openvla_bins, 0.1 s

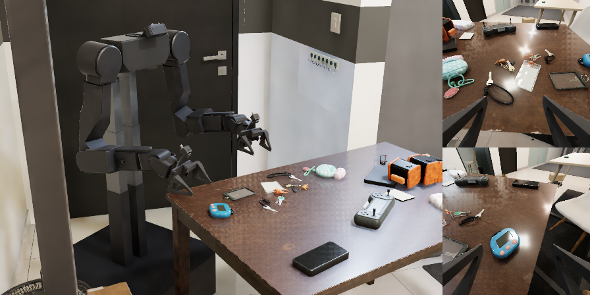R -72 129 1708, 78 52 -34, -54 31 -78, 99. L 152 11 2014, 50 66 -56, -83 18 -52, 82. Camera 802, 0 -94 -34

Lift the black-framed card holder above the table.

128 128 128 128 128 128 253 126 130 122 131 142 133 210
